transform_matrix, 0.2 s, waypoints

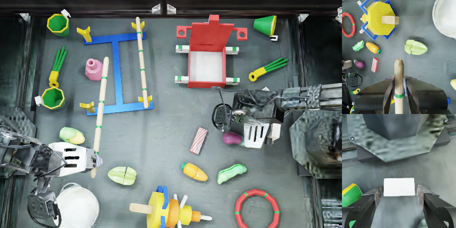R 29 -307 50, -11 -54 -84, -98 21 -1, 52. L -76 147 206, -3 -48 -88, 5 88 -48, 9. Camera -151 -21 908, 26 0 -97, 0 -100 0
right matrix: -0.181 -0.978 -0.105 0.029 -0.817 0.209 -0.537 -0.307 0.547 -0.011 -0.837 0.050; gripper: 0.052
left matrix: -0.999 0.047 -0.028 -0.076 0.055 0.878 -0.476 0.147 0.002 -0.477 -0.879 0.206; gripper: 0.009

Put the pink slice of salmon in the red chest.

right matrix: -0.184 -0.977 -0.112 0.028 -0.810 0.215 -0.546 -0.314 0.557 -0.009 -0.830 0.044; gripper: 0.053
left matrix: -0.999 0.046 -0.028 -0.076 0.054 0.877 -0.478 0.147 0.003 -0.479 -0.878 0.206; gripper: 0.000
